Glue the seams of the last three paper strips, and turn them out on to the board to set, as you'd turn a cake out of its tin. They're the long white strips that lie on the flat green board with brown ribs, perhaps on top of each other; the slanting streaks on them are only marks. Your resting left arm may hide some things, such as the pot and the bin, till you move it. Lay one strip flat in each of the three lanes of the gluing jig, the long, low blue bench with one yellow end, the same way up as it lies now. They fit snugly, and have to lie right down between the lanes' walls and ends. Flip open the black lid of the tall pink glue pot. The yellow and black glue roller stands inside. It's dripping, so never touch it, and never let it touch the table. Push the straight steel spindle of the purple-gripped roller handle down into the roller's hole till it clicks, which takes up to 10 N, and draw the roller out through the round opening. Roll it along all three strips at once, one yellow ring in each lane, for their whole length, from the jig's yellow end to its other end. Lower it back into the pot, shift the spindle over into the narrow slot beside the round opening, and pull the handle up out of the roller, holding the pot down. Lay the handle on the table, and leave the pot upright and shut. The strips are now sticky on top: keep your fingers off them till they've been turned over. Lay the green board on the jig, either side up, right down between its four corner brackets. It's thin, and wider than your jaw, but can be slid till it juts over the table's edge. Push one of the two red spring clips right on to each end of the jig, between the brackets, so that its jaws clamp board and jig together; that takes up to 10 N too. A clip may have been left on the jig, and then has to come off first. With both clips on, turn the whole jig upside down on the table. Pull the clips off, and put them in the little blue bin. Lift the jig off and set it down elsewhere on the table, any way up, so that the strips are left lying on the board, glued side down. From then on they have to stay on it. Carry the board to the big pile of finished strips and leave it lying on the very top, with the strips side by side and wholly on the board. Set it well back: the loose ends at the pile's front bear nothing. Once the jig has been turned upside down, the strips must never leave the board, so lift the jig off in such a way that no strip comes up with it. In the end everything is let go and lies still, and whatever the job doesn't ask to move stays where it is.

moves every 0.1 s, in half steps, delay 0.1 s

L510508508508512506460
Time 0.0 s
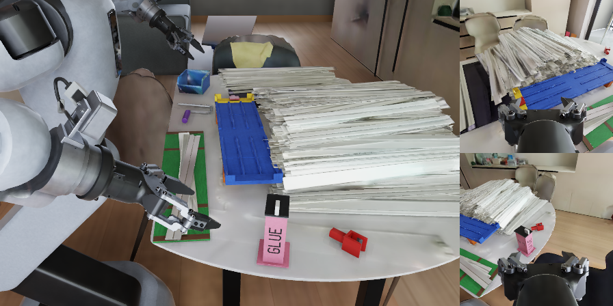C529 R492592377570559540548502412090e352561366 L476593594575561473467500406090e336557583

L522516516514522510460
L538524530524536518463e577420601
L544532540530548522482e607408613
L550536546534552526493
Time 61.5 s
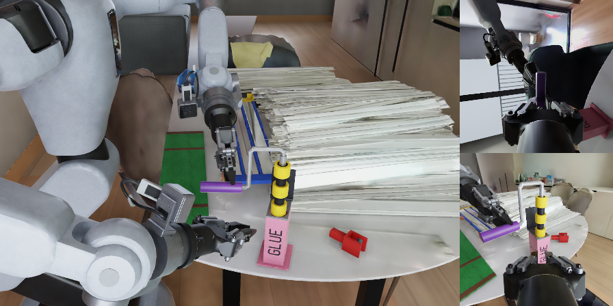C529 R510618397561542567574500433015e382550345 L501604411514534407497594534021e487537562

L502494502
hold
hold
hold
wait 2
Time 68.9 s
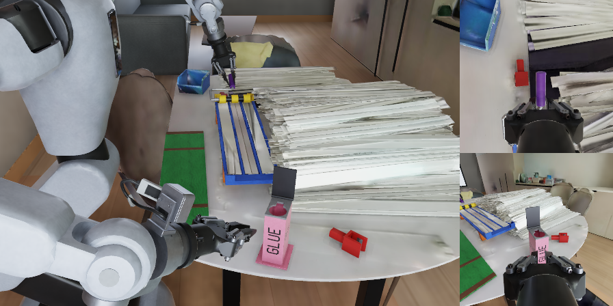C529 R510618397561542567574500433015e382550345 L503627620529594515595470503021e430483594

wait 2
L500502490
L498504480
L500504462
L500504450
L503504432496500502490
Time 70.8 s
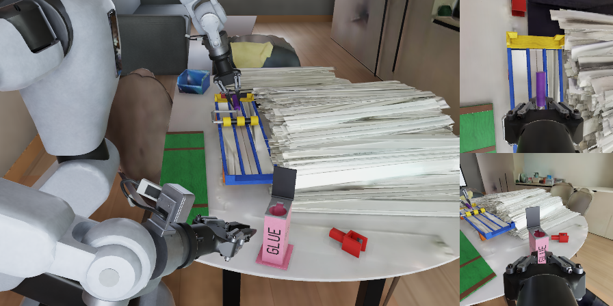C529 R510618397561542567574500433015e382550345 L507629569530595508595470506021e441482587

L505504416
L505504420496502500490
L505504418
L505504420496500500490
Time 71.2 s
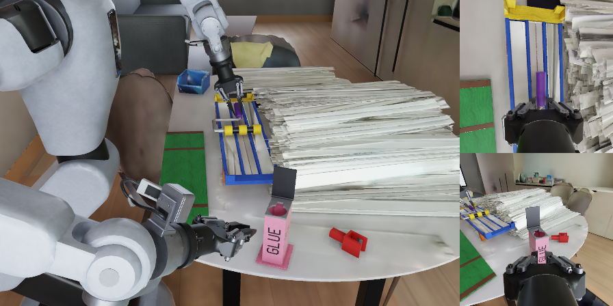C529 R510618397561542567574500433015e382550345 L508630553530595506595470506021e448483582

L505502418
L505502418496502500490e542498452
L505504418e545494442
L505504422498502500490
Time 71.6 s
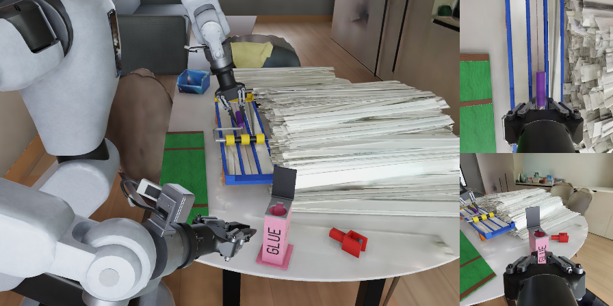C529 R510618397561542567574500433015e382550345 L509630537530595503595470507021e456484576

L507504420496502500490
L509502420
L507502420496502500490e535494434
L507502418e533494430
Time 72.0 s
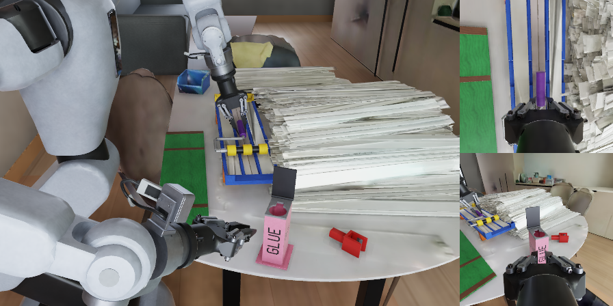C529 R510618397561542567574500433015e382550345 L510631521530595501595470508021e463485567

L509502424498502498490
L509502426496500498490
L507504432
L506502446496502500490
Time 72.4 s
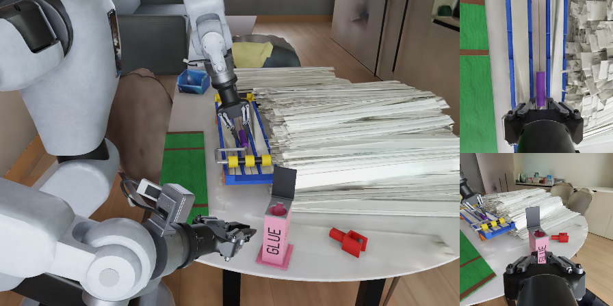C529 R510618397561542567574500433015e382550345 L511631506530595499595470508021e469486557

L504502456
L502500478e506500482
L502500490
hold
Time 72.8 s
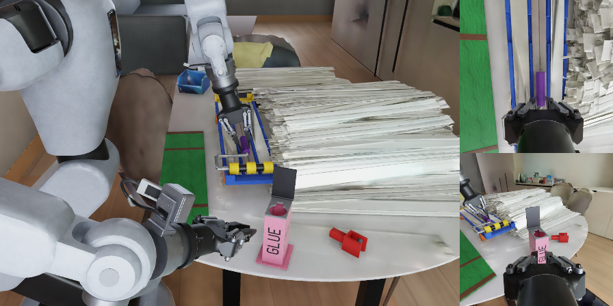C529 R510618397561542567574500433015e382550345 L512632499530595497595470508021e472487553

hold
hold
hold
L502476508504498500490
L502452514508498500490
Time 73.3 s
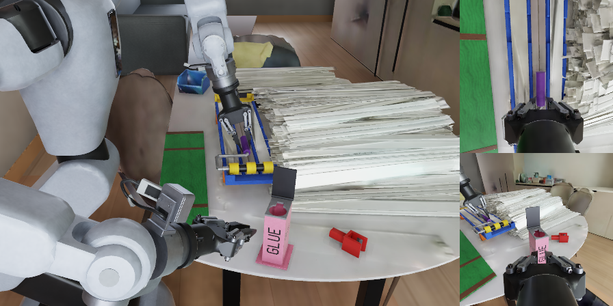C529 R510618397561542567574500433015e382550345 L512631499530595498595470508021e471486552

L504446534510500498490
L499456556508502500490
L495476604506500500490
L493488638506498500490e440466549
